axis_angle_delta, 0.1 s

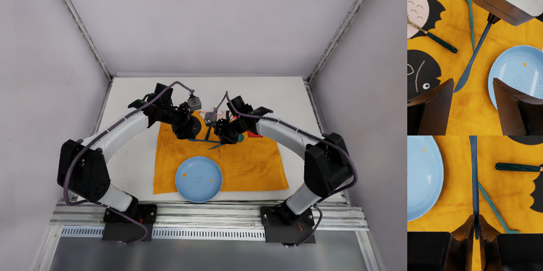R 285 -51 100, 9 60 -80, 99 -17 -1, 7. L 298 72 163, 12 -77 -62, -94 -30 18, 54. Camera -111 16 850, 49 1 -87, 2 -100 0

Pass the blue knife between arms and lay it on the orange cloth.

right position: 0.1 0.5 1.3; rotation: 0.52 -0.07 0.85 5.8; gripper: 0.0
left position: -0.7 -1.4 -1.5; rotation: -0.40 -0.55 -0.74 18.3; gripper: 5.4
